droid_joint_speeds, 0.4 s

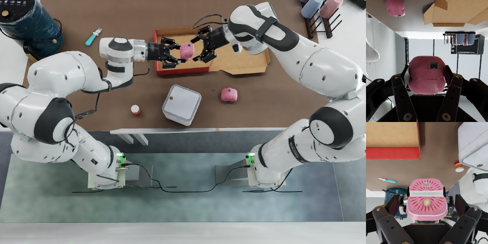R joints 40 -13 -13 -134 61 127 77, 414 -30 248, -6 79 -61, -100 -8 1, 87. L joints -44 -10 14 -142 -99 124 -49, 412 9 226, 7 -96 -26, 100 7 0, 64. Camera -156 16 1131, 27 0 -96, -1 -100 0

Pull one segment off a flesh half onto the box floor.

[0.00, 0.00, 0.00, 0.00, -0.01, 0.00, 0.00, 0.05, 0.00, 0.00, 0.00, 0.00, 0.00, 0.00, 0.00, 0.73]
